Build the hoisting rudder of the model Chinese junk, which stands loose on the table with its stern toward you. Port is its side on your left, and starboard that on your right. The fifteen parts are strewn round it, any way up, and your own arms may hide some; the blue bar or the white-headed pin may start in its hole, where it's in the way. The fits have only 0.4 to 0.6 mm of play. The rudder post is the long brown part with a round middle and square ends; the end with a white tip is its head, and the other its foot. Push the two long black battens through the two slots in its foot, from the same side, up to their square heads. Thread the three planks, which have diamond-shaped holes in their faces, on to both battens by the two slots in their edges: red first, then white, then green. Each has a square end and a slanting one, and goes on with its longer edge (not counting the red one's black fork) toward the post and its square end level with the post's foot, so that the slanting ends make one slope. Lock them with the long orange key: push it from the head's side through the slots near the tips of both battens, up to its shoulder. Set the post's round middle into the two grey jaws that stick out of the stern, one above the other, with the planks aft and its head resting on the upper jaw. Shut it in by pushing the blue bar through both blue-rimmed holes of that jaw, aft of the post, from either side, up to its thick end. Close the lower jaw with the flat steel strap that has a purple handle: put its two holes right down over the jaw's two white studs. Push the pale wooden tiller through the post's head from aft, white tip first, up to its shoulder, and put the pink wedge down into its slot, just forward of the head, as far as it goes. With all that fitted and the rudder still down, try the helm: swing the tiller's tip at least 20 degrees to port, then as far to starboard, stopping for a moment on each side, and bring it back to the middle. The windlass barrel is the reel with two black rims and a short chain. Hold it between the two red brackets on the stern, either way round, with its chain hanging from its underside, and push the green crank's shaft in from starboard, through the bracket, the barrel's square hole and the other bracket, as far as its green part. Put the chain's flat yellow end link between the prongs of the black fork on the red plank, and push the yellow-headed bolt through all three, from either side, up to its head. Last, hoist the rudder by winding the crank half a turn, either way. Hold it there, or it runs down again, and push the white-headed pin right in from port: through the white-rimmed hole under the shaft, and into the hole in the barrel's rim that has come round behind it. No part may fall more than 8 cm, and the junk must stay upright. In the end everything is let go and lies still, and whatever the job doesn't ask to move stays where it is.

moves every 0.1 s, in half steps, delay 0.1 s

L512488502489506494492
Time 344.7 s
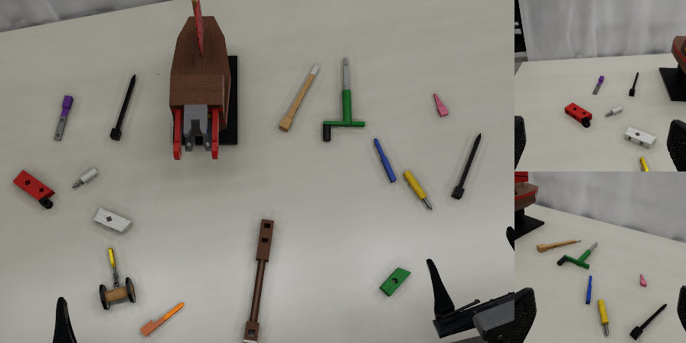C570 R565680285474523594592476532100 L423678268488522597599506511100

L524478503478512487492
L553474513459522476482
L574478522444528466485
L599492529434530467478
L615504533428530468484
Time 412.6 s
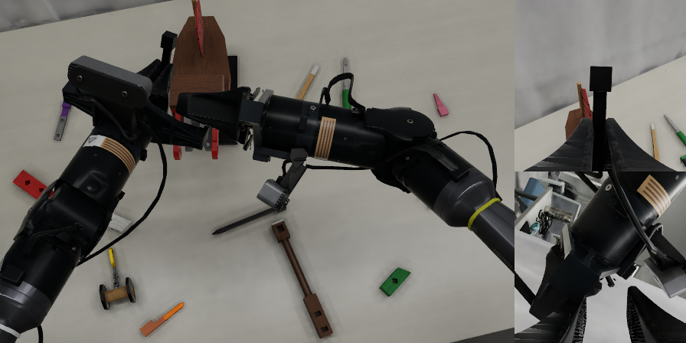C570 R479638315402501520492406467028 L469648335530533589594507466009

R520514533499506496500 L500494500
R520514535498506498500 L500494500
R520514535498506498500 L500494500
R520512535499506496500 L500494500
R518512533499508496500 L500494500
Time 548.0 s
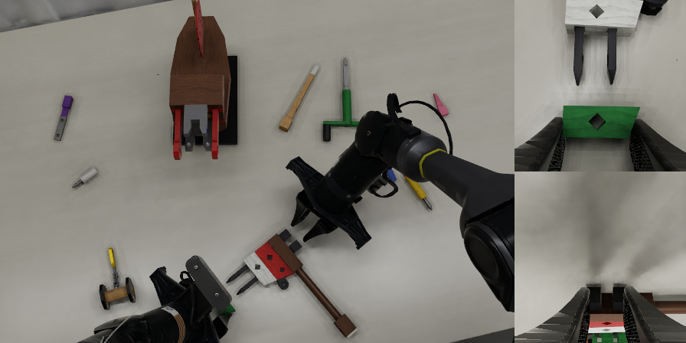C570 R515720302459585466563500423023 L482724275540586531561500421046

R493520493
R495518491
R497516492
R499512494
R501510494
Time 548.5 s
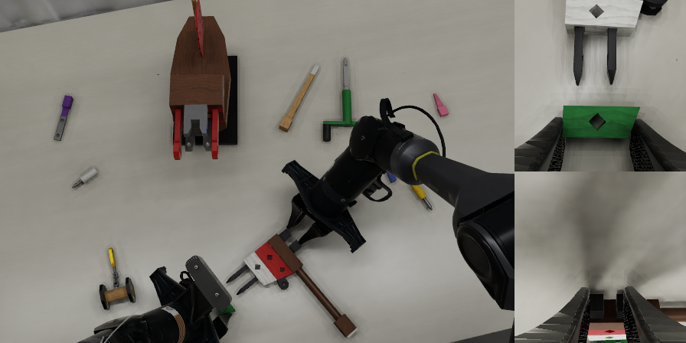C570 R514722302459585466563500422023 L482724275540586531561500421046

R503508494
R503508494
R503508494
R501506496
R501504496
hold
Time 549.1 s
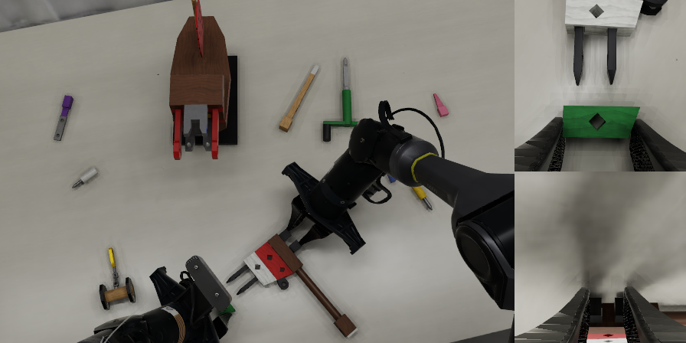C570 R514723301459585467563500422023 L482724275540586531561500421045

hold
hold
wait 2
L503500504498502498490
L505500511
L507500511
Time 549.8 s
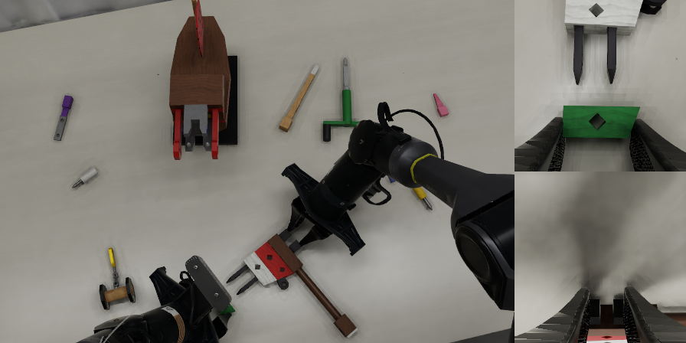C570 R514723301460585467563499422023 L481724274540587530561500420045

L512496514
L516496516
L514496514
L511496511
L509496509
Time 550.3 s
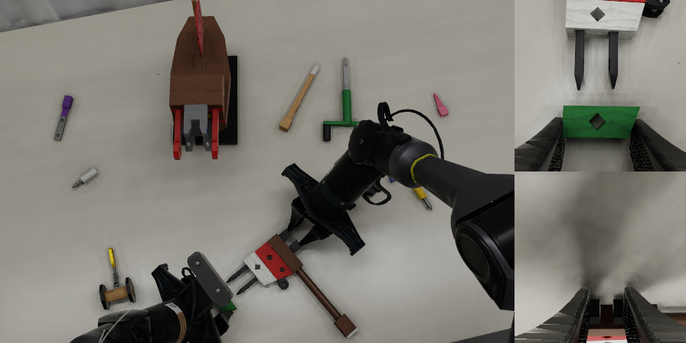C570 R514723301460585467563499422023 L482724275540587530561499420045

L507498509
L507498509
L507496509
L505496507
L503498504
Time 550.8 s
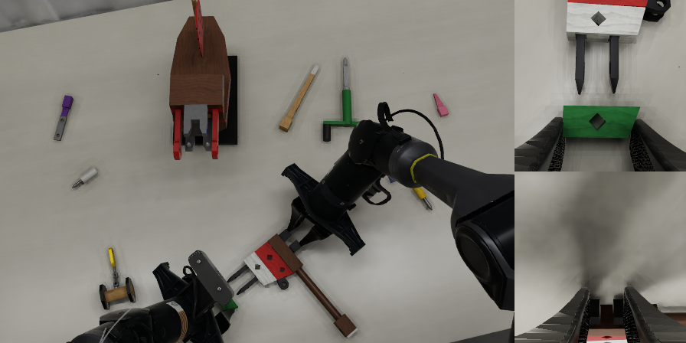C570 R514723301460585467563499422023 L483724276541586530561499420045

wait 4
L502500502
L504500503500502500490
hold
hold
hold
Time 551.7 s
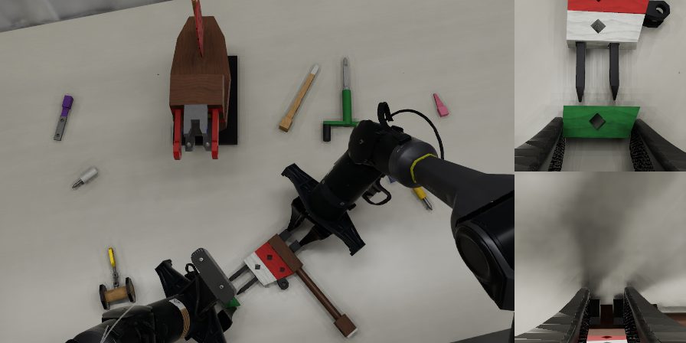C570 R514723301460585467563499422023 L484724277541586530560499420045

hold
L502500500
L504498503
L503498504
L503500504
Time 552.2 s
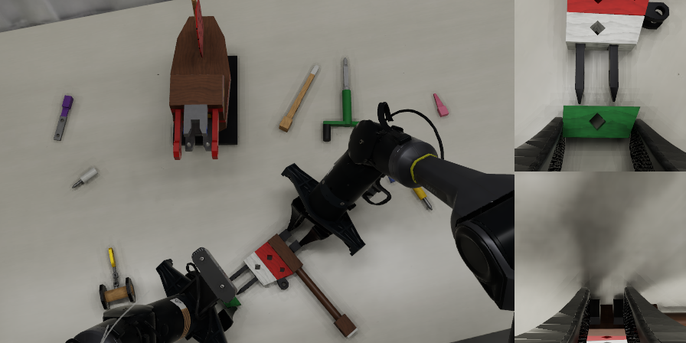C570 R514723301460585467563499422023 L484724277541586530560499420045

L503502504
L505502505
L507500507
L507500507
L509502507
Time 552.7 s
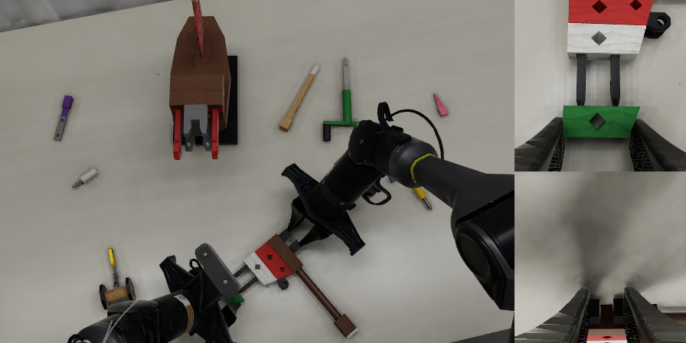C570 R514723301460585467563499422023 L486724279542586530560498420045

L509502509
L511502510
L509502507
L509502507
L511502510
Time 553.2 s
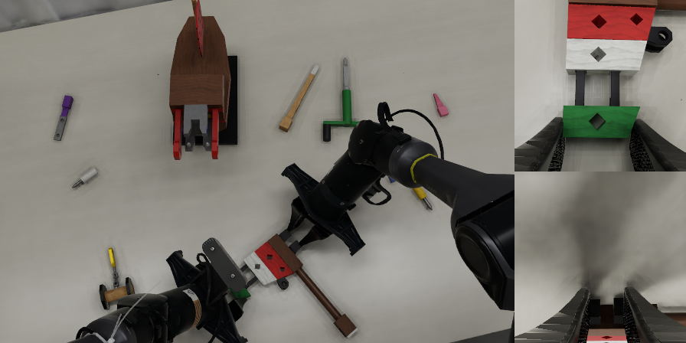C570 R514723301460585467563499422023 L488724281542586530560498420045

L511500511
L509500509
L509500509
L511500510
L513500510
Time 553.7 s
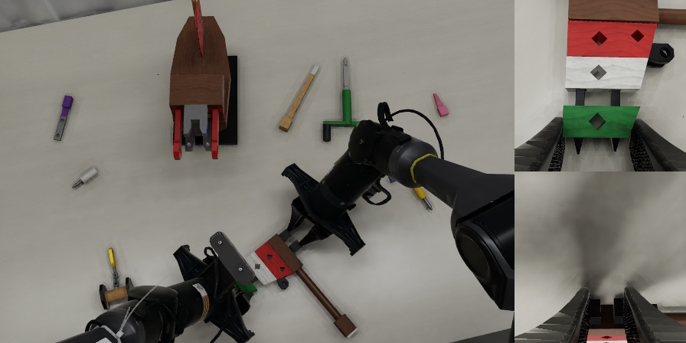C570 R514723301460585467563499422023 L491724283542586530560498420045

L507500507
L505502505
L503502504
L501500504
hold
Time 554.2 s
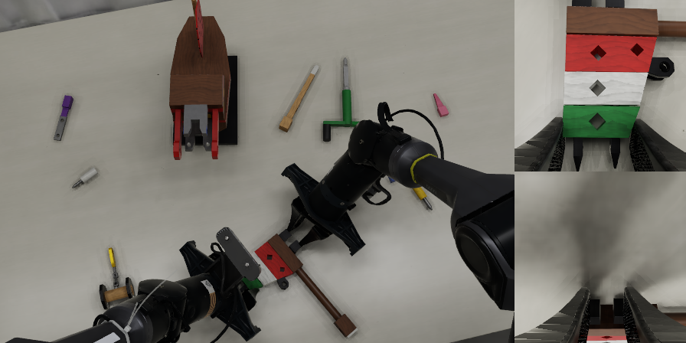C570 R514723301460585467563499422023 L492724284542586529560498420045

hold
hold
hold
R501500496
R501502492498500500500
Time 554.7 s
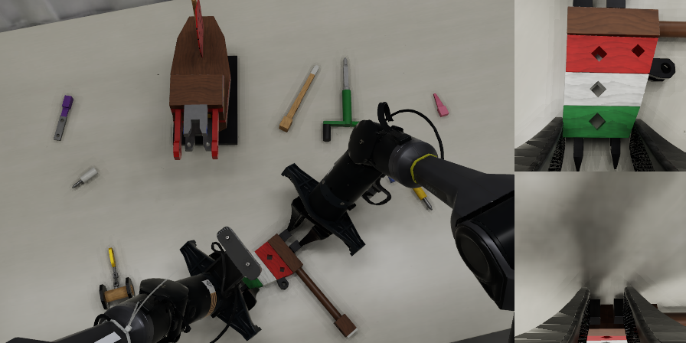C570 R514723301460585466563499422023 L492724284541586530560499420045

R499502492
R497500496
R495498495
R494498497
R496500497
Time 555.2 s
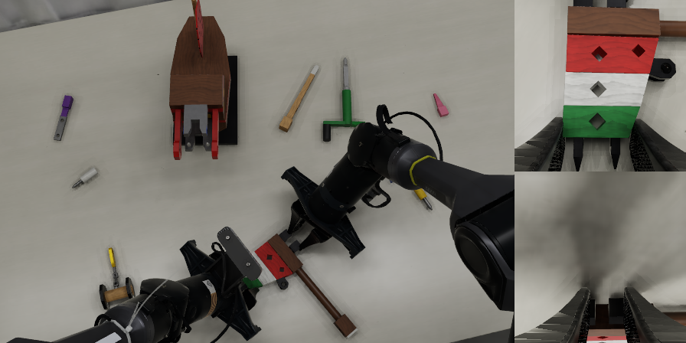C570 R514723299460585466563499422023 L492724284541586530560499420045

R496500497
hold
hold
hold
hold
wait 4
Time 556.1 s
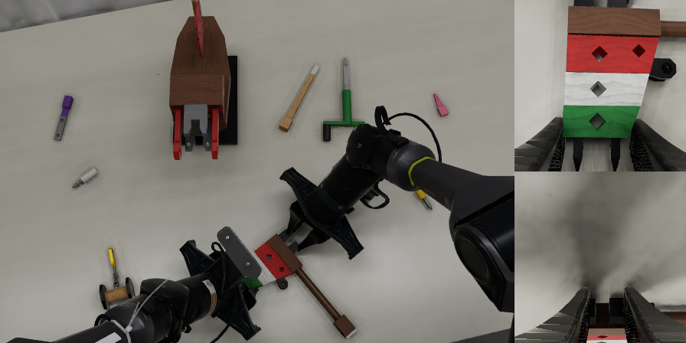C570 R513723299460585466563499422023 L492724284541586530560499420045

hold
L502500500502500500514
L502500500502500500510
L500500500502500500505
hold
hold
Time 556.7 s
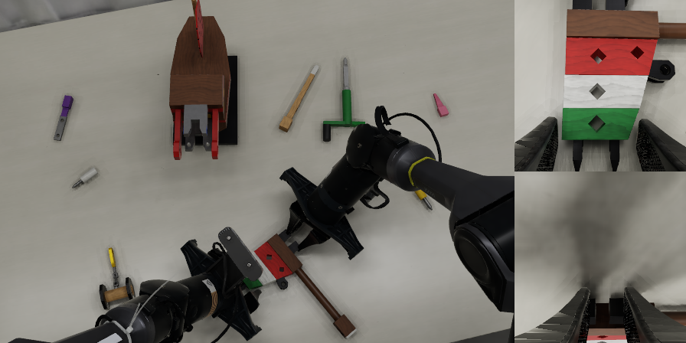C570 R513723299460585466563499422023 L492724284541586531560500420055

hold
R505490505 L495494495
R511480510 L489488492498500500500
R526456516505490507500 L483478488
R541432524513482512500 L480472485
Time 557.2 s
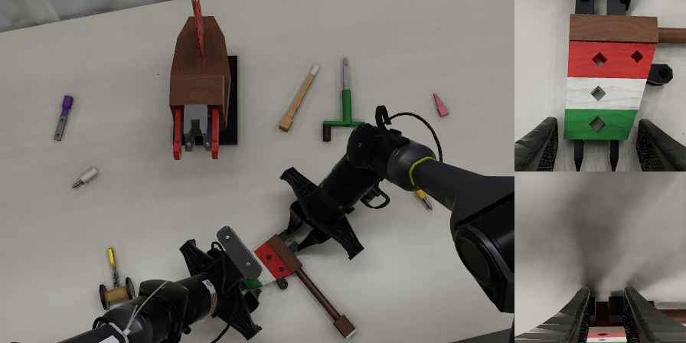C570 R514721299459584465563498422023 L492722284542586531560499420055

R555424524527462526505 L465448491515494506492
R562428516540446536505 L452428500534486515492
R560440504547436543506 L443430505540484519490
R541464497533456529500 L448452499526486520493
R535466495534456531500 L435458489519486525500
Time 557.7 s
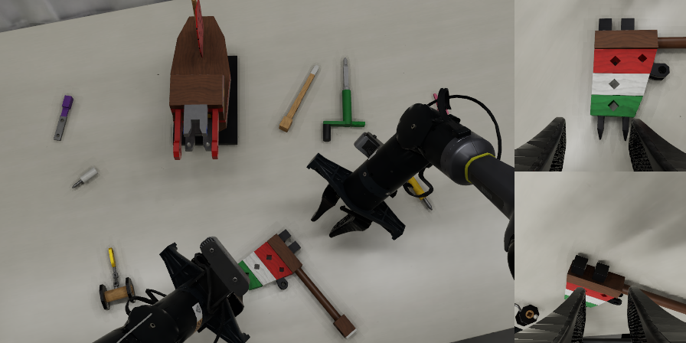C570 R525708302450581471581532450030 L484708284532580550564520426041

R535466493542454534500 L428468478506486531492
R541462491555444540500 L423474476497486536493
R540462489561442540508 L420496465477488539493
R536462489565442539508 L425508460462488539495
R532464486568444535506 L427530444443492533500
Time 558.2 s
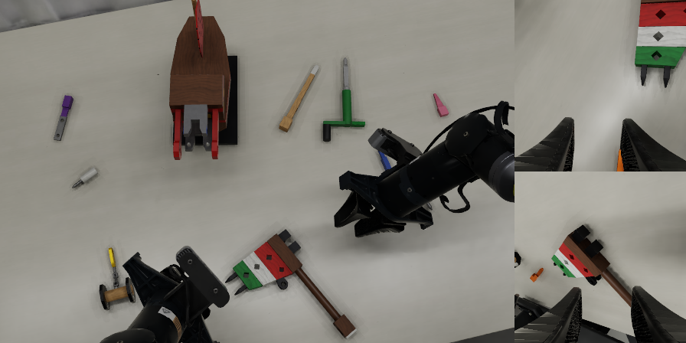C570 R532702299439576478579561491037 L470704278508588546564531430030

R530468486572446534500 L424546431430494527500
R526470485574448532500 L440554434432498513500
R522472485577448530500 L455554442441502502500
R514474484577450526500 L472542464460502495500
R510476483580452523500 L481532477473502492500
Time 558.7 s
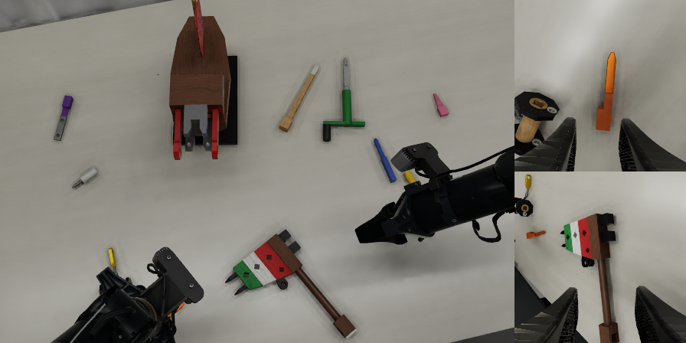C570 R538697295428569491557565549040 L458713267499600507563507423030

R502482484574458520500 L486522484484502496500
R496488487568464517500 L491514489490500499500
R487496490551474513500 L493510493
R480502495539482509500 L495508495
R489492505514496504500 L495506495
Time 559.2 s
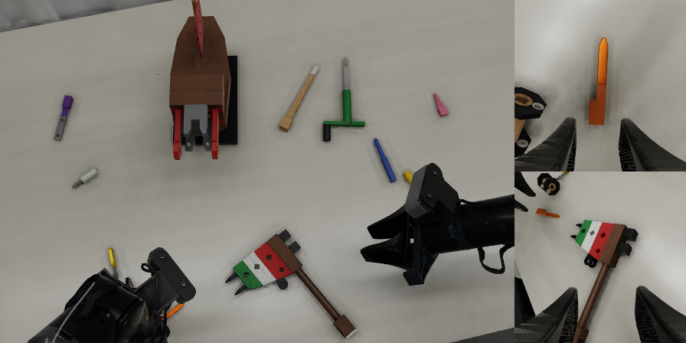C570 R537696291421562500535544582040 L457715266501600501563500422030

R498478514496504499500 L494506497
R499476520468518496500 L496506497
R499480524451526491500 L498504498
R493490521437530488506
R489502519431532487506
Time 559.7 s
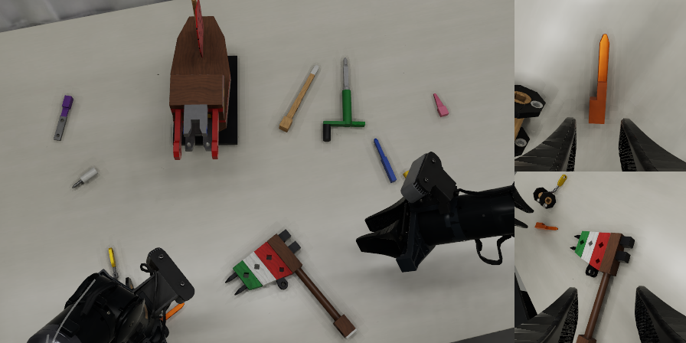C570 R535693294423564498547558566042 L456716265501600500563500423030

R485512518429534485505
R485516518430536483500
R482520518430538479500
R482522518432538477500
R480526517433538475500
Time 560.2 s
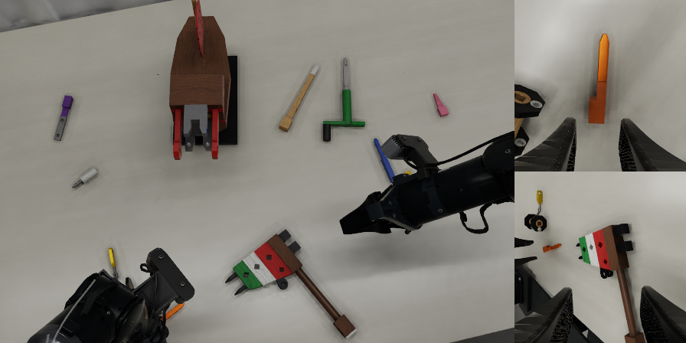C570 R531696298429569485567572515047 L456716265501600500563500423030

R478528515435540473500
R476532515437540469500
R474534515438542468500
R472538514440542466500
R470542512442544464500
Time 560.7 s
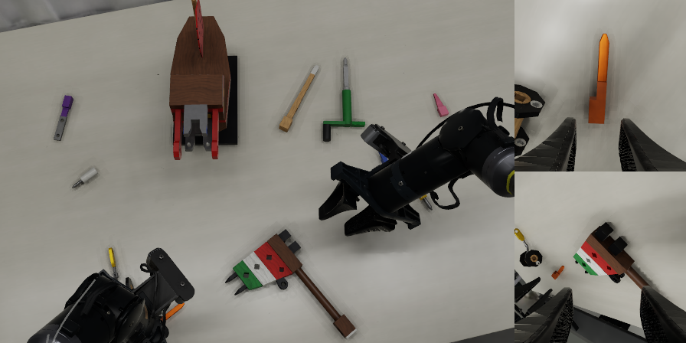C570 R524703301439574471577548458047 L456716265501600500563500423030

R469548508444544462500
R467552508447546459500
R465554505455544462500
R463556505461540462500
R470552500473528472500
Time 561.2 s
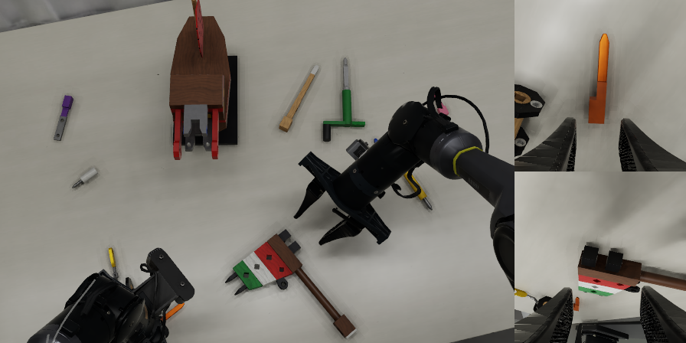C570 R516713301447576462568511427047 L456716265501600500563500423030

R476546499485518480500
R488530502493508489500
R495516507499504496500
R501506510
R501504510
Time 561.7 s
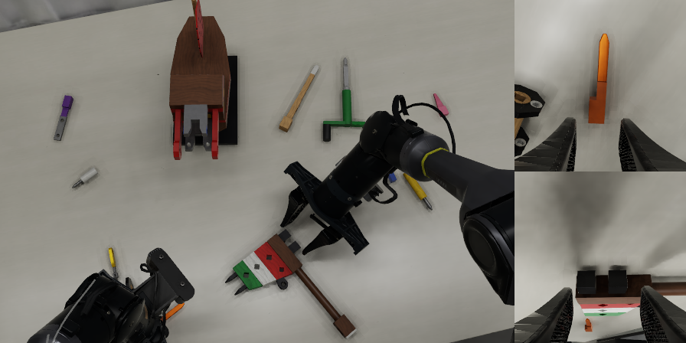C570 R513718299451577460563499422047 L456716265501600500563500423030

R501504510
R501504510
R501502510
R501502506
R501502504
hold
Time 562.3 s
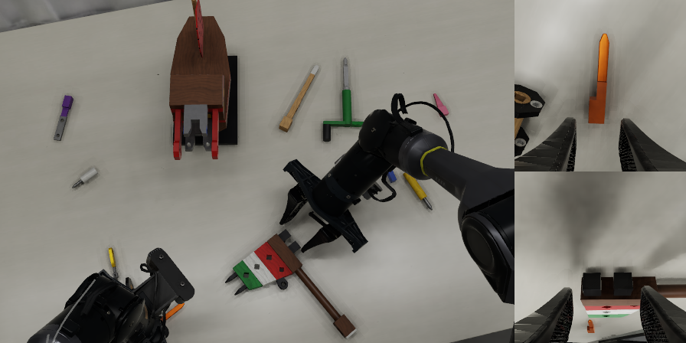C570 R513718300451577460562499422047 L456716265501600500563500423030

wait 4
L500512500500502500500
L500526502
L500532502
L501530504502502498500
L501524504
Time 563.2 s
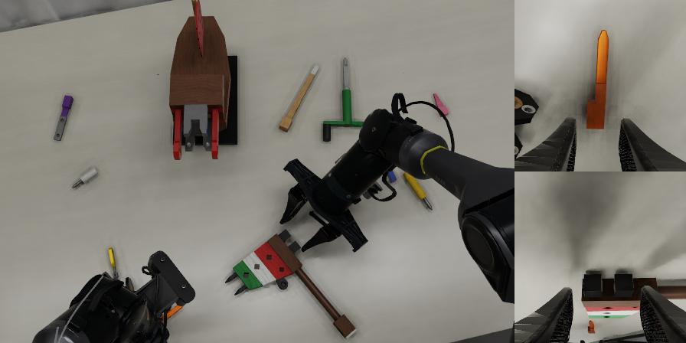C570 R513718300451577460562499422047 L456721265500600499563499422030

L501516504
L501514504
L501514504
L501516504
L501518504
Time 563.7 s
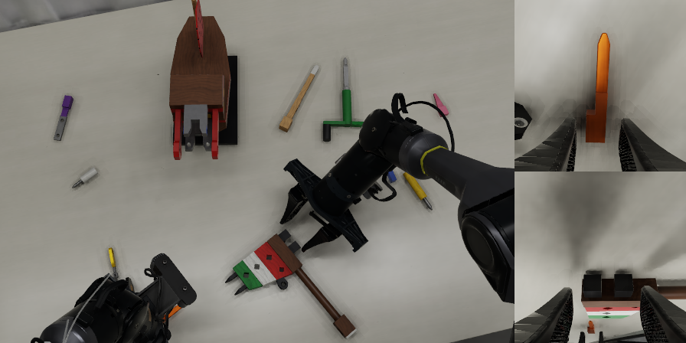C570 R513719300451578460562499422047 L456724265500600499562499422030

L501514504
L501508504
L499504504
L500502502
hold
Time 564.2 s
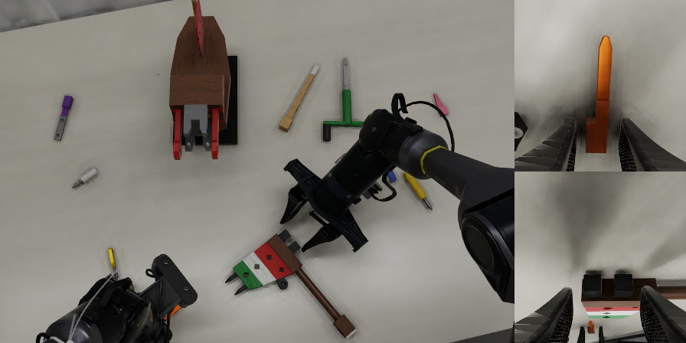C570 R513719300451578460562499422047 L456725265501600499562499422030

hold
hold
L500500500500502500476
L500500500500502500476
L500500500500500500490
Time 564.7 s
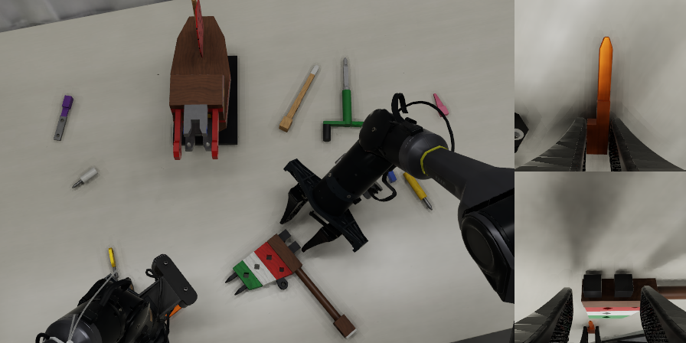C570 R513719300451578460562499422047 L456726265501600500562499421013

L500500500500500500494
L500500500500500500494
L500500500500500500494
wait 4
R500504498
R498508498
R495512495
R493514491500498500500
R493514489
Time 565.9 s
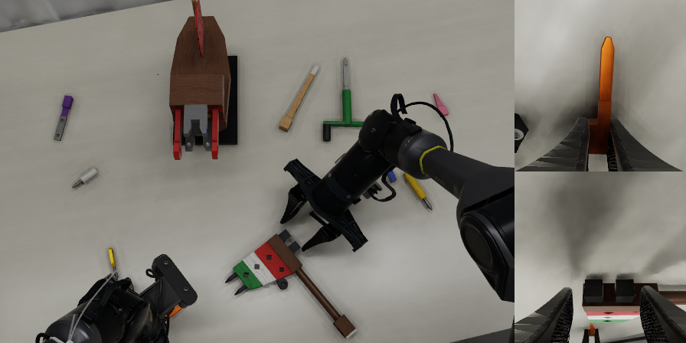C570 R513720301451578461563500422047 L456726265501600500562499421013

R490512487
R488514484
R488512484
R490510485
R494506487
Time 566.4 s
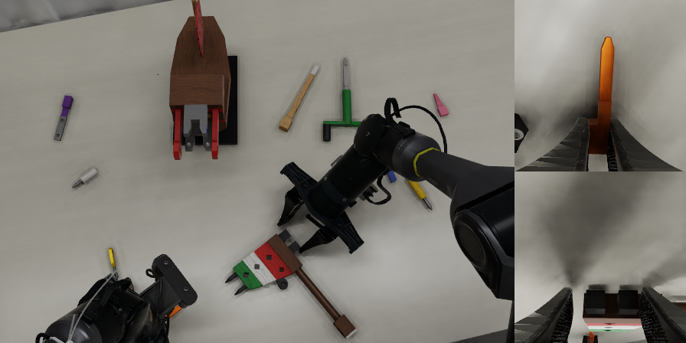C570 R512722300452579461564501423047 L456726265501600500562499421013

R496504487
R496502487
R495502489
R495502489
R497502492
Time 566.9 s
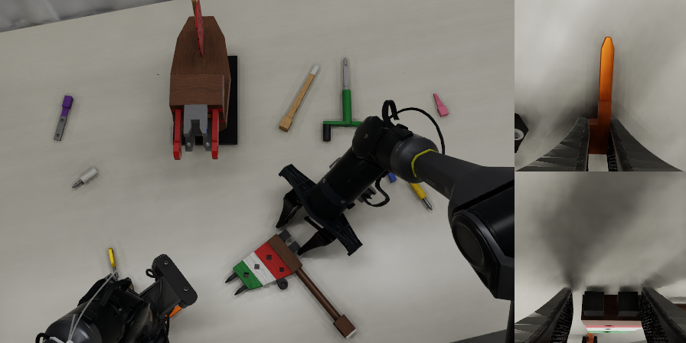C570 R512723300452578461563501423047 L456726265501600500562499421013

R499502494
hold
hold
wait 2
R500500500500500498495
R500500500500500498495
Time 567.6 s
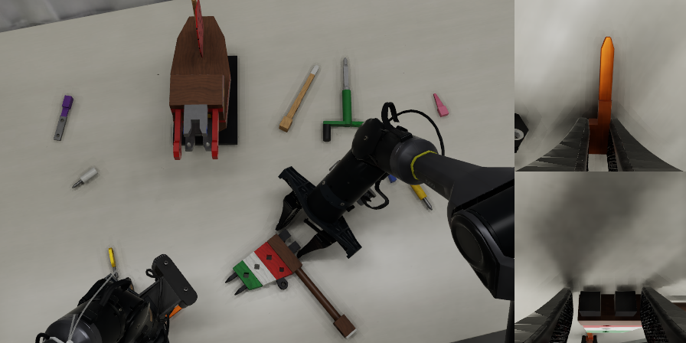C570 R511723299451578460563500422045 L456726265501600500562499421013

R500500500500500500492
R502500502500500500492
R502500500500500500492
R500498500500500500492
R500500500500500500495
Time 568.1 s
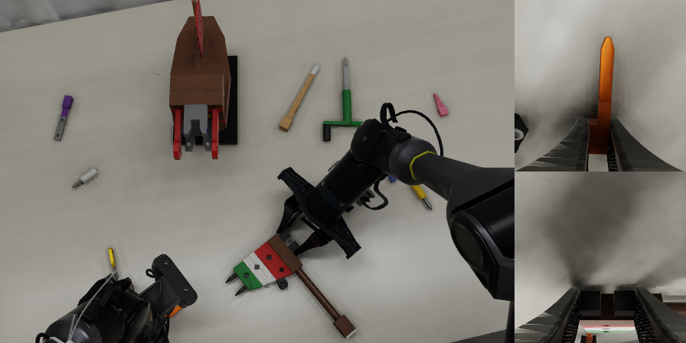C570 R511723299451578460563500423037 L456726265501600500562499421013

R500500500500500500495
R500498500500500500506
hold
hold
hold
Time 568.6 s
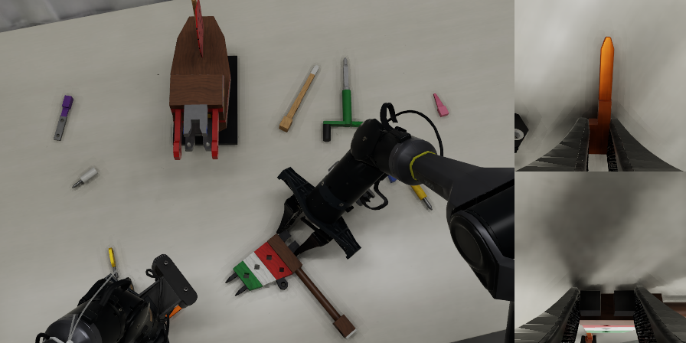C570 R511723299451578460563500423037 L456725265501600500562499421013

L500488500
L500478500
L519454507500482500490
L540434515500462500490
L562440522502440502490
L574454520504428503490
L579472516504424503490
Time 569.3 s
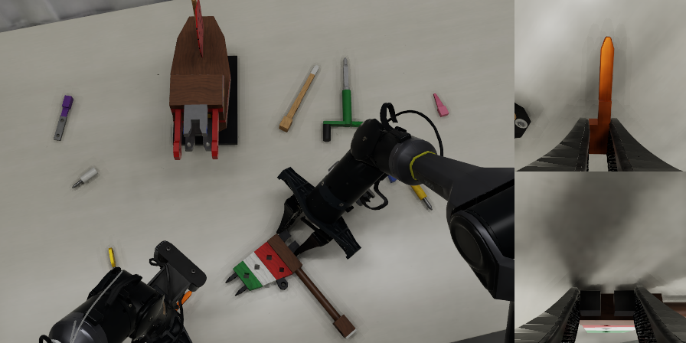C570 R511723299451578460563500422037 L465717268501600501581500442013

L581486513503422504490
L584494507504422503490
L587498501504420503490
L589502496506420501490
L590504492506422501490
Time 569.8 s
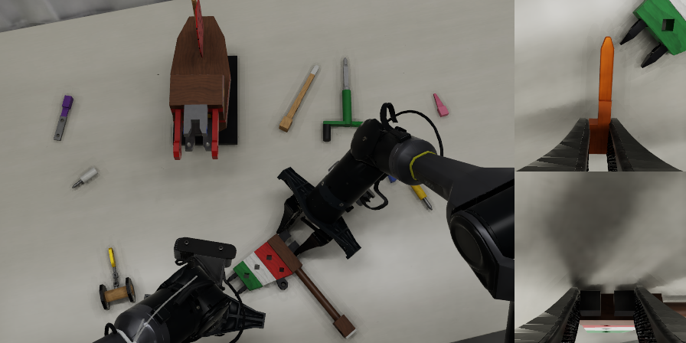C570 R511723299451578460563500422037 L482717268499600502600501495013

L588508488506420501490
L589512484506420501490
L579518484508426499490
L569520485508432499490
L545524498506448499490
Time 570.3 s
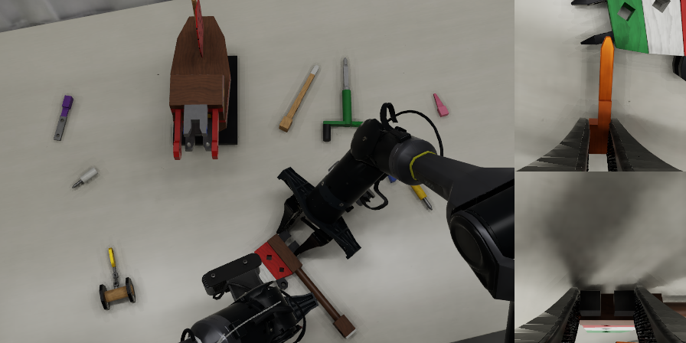C570 R511723299451578460563500422037 L499721264496600504588501548013

L529526510506462499490
L517516512506480499490
L513504512506492497490
L511494510506500497490
L509492507
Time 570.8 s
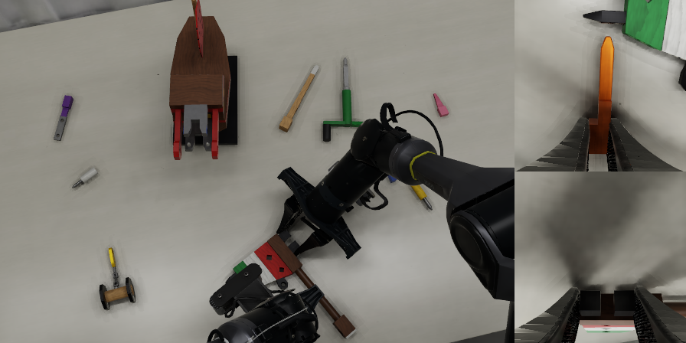C570 R511723299451578460563500422037 L502725264496600505578500563013

L507492505
L507492505
L507492505
L506494503
L504496503
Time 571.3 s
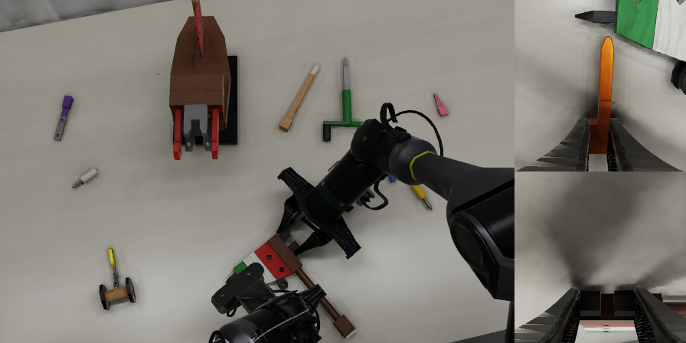C570 R511723299451578460563500422037 L503725265496600507579499562013

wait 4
L494498501
L489498505
L489500505
L490504503
L490506501
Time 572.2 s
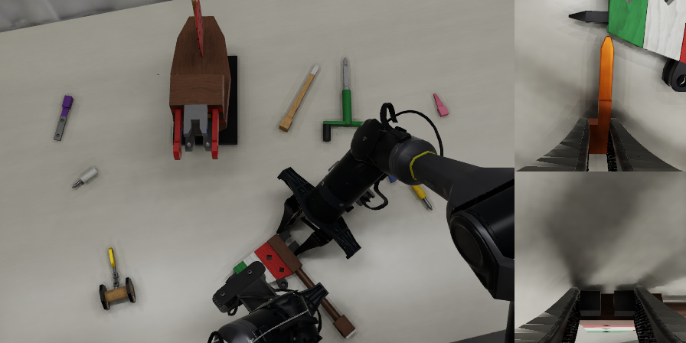C570 R511723299451578460563500422037 L503724266497600508579498562013

L490506501
L490506501
L490506501
L492504501
L494502499
hold
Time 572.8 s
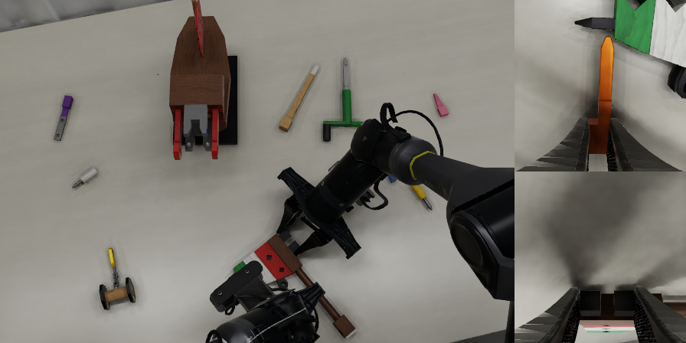C570 R511723299451578460563500422037 L502725266496600507579499562013

hold
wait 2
L500500502
L499500504
hold
hold
